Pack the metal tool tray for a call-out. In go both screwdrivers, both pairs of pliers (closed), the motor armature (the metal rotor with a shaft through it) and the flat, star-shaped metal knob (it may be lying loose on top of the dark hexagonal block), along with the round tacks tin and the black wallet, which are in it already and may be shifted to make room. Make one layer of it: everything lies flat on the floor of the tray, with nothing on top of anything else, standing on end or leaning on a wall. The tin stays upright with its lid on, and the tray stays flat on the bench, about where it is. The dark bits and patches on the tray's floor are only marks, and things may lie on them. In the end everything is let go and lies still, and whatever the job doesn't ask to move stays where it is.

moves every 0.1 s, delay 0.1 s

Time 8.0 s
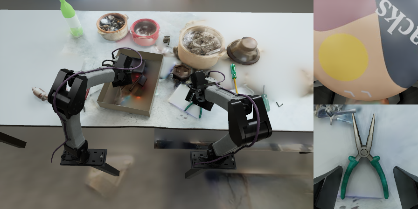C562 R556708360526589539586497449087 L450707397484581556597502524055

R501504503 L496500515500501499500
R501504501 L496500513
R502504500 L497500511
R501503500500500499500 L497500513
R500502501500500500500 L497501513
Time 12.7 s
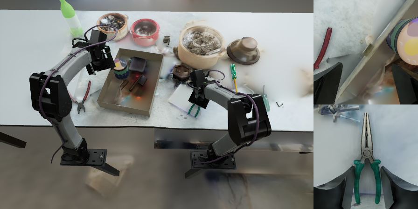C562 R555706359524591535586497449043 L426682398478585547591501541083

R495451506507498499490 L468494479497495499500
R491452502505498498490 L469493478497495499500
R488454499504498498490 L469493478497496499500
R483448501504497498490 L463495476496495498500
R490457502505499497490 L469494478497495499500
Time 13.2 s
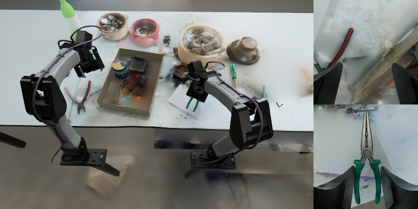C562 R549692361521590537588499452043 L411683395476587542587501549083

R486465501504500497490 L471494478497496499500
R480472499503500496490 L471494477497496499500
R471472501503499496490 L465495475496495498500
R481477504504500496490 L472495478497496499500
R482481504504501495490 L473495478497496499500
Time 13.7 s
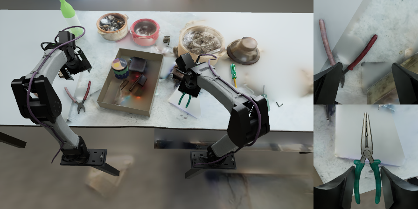C562 R537683362517590539590501456043 L395683391473589537582501557083

R479484504504501495490 L474494478497496498500
R470484506505500495490 L467494476496495498500
R478485505505500496490 L473494479497495499500
R480484506506501496490 L474493481497496499500
R479484506506501496490 L473492484498496498500
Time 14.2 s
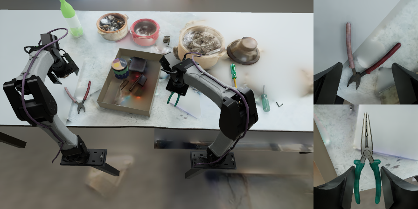C562 R523682363517591539591501459043 L381684386471591531576502565083

R470483508506501495490 L466492484498495498500
R478485506506500496490 L472493487498496498500
R479485505505500496490 L474498487496496498500
R480484505505500496490 L474501486495497497500
R470483508506500496490 L468502485495495496500
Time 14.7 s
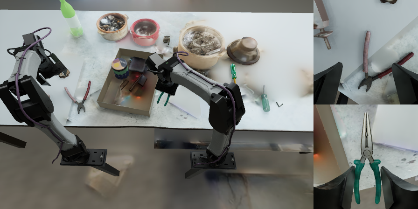C562 R510681364517591539591501459043 L368682383471591529572501570083

R478485505506499496490 L475500485496496497500
R479486504505500495490 L475500485496496497500
R480485505504500495490 L475499486496496497500
R471484508505499495490 L469499487496495496500
R481486504505499495490 L476500486496496497500
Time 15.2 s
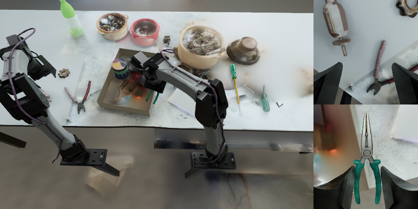C562 R496680366515590540592501461043 L354682380471593524566501575083

R482489501504499495490 L477502485496495496500
R482490503504499495490 L477503485495496495500
R476489507505499495490 L473503487496495495500
R482491505505499495490 L477504486496495496500
R493499503504499494490 L489510490496498496500
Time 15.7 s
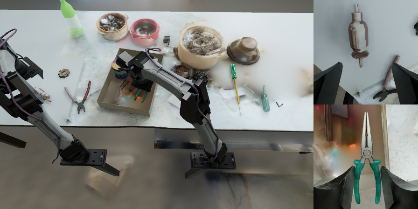C562 R480681367513590541593503464043 L337683377470593520558501582083

R503502504504500494490 L500514496497500497500
R505504508505501495490 L502517500498501497500
R503504510506500495490 L502517501498501497500
R502504510506500496490 L502518501
R501503510506500496490 L500517501
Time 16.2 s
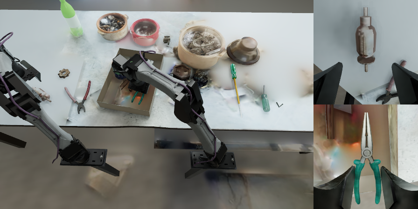C562 R479686367516591539593499464043 L336688376473595517558502582083

R501503510506500497490 L499514502
R501502510506500497490 L499514501
R500502510506499497490 L499515501
R501502510506499497490 L499516500
R502500509506499497490 L500514499
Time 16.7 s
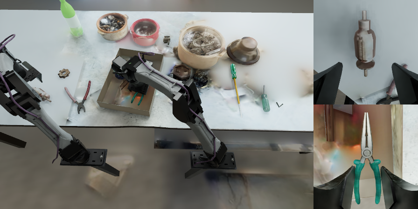C562 R478688368516591539593499463043 L335690377473595517558502581083

R503498508506499497490 L501511498
R504496507506499496490 L501509498
R504495507506499496490 L502508498
R505495507506499496490 L502508497
R504494507506499496490 L502508497
R505494507506499496490 L502508497
R505494507506499496490 L502508497
R504494507506499497490 L502508497
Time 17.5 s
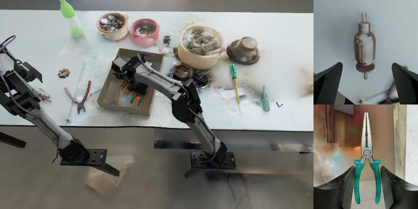C562 R478690368516591539593499463043 L335692377473595517558502581083

R504494507506499497490 L502506497
R504494507506499496490 L502505498
R505494506506499496490 L502505498
R505494506506499496490 L502505498
R504493507506499497490 L502504498
R505493506506499496490 L502504498
R505494506505499496490 L502504498
R505493506506499496490 L502504498
R504493507506499497490 L502504498
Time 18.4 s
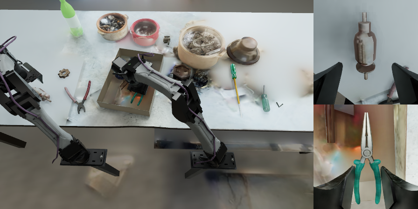C562 R478690368516590539593499463043 L335692377473595517558502581083

R504493507506499497490 L501503499
R504493507506499497490
R505493506506499496490
R505493506505499496490
R506492507508500497490
R506491509510500498490
R507501510512501497490 L498507497499497502500
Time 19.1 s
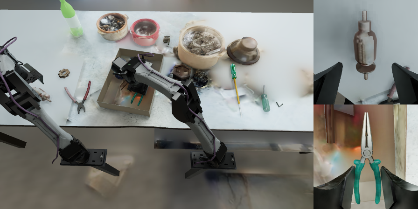C562 R478692368517590539593498463043 L335693377474595516558502581083

R505504511513501498490 L495513494498495503500
R502504512513500499490 L495524494499495503500
R498499513513500502490 L494526496500495503500
R496489514513499503490 L492519498500495504500
R497488514512499503490 L491515501501496505500
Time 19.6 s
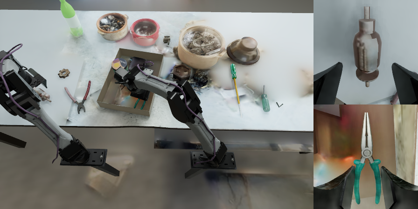C562 R480704368522589540592495462043 L337701375475596515558502582083

R497486513512499502490 L491515502501496505500
R498484512511499501490 L494513500500496504500
R499481511510499501490 L494510499499496503500
R499481510510499501490 L494508500499496503500
R500485507508499500490 L495505500499497502500
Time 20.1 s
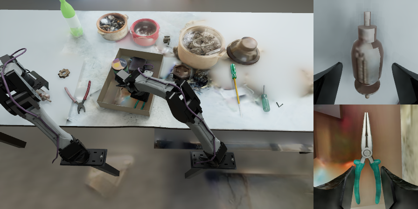C562 R479708369520588543592498462043 L335706376474595516557502582083

R500487506506499500490 L497504499499498502500
R501490504504500500490 L498502499
R501492502503500500490 L499501499499499501500
R501495501502500500490 L500501500
R500498501501499500490 L500501501500499500500
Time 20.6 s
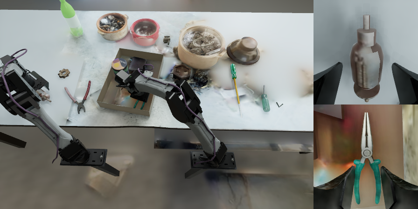C562 R479708369520588543592498461043 L335707376474595517557502582083

R500499500
hold
hold
hold
hold
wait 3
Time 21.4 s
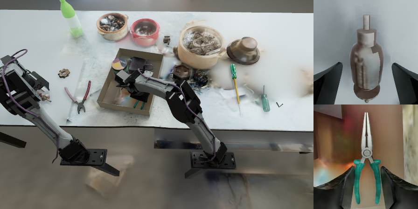C562 R479708369519588543592499461043 L335708376474595516557502582083

hold
hold
hold
hold
hold
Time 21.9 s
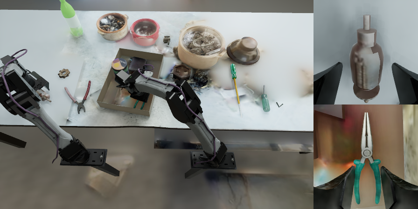C562 R479708369519588544592499462043 L335708376474595516556501583083

hold
R501499500500500500514 L500499500500501500460
R501499500500500500509 L500499500500501500460
R501499500500501500508 L500499500500501500460
R503499500 L500499501500501500460
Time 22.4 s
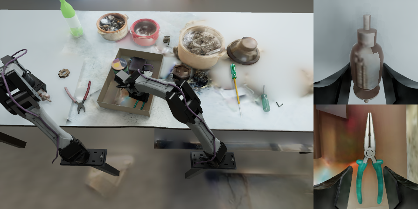C562 R478708369518588545593500462052 L335708376474595516556501583047

R503499500 L500499500500501500460
R503499500 L500499500500501500460
R503487500 L497480504502501502490
R503475500 L494461507504501504490
R505452500 L497448508504501504490
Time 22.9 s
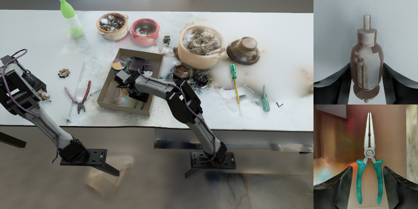C562 R478707369518588545593500462052 L335708376474595516556501583047

R506429501 L501437510505502505490
R523423499500499500500 L506433508506503506490
R544427495500498498500 L511430505505503505490
R558446491499498497518 L521427502505503506490
R561460495500498498518 L527423501505503507490
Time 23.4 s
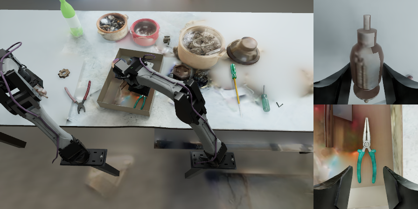C562 R484687368517587546593500464058 L336697378474595516558501582047

R542476498500499499512 L521432500506502507490
R533483501501498500500 L522435497505501507490
R518486504503498502500 L514446496504499507490
R527486502503497503500 L524452495504500507490
R534481504504498504500 L535454497505501507490
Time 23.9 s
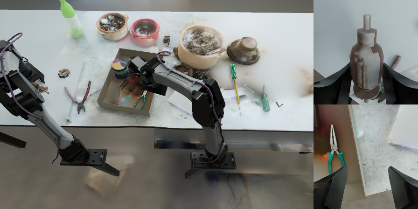C562 R499685365521588543594494466070 L344688378473595517559502580047

R542479506505498504500 L545455497506502506490
R531478508506499505500 L537461496505502505490
R528481507506498505500 L536468495504501504490
R530485507505497504500 L536474493504500504490
R537487504505497503500 L542477491503500504490
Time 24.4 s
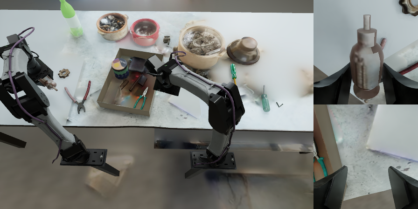C562 R516684364520588544594495467070 L360683379473594519562502578047

R530484507505497504500 L535474494505501505490
R529483507506497504500 L535472497506501505490
R530484507506496504500 L535473495506500505490
R538486505505496503500 L538474495506500505490
R530485507505497503500 L533475496506500505490
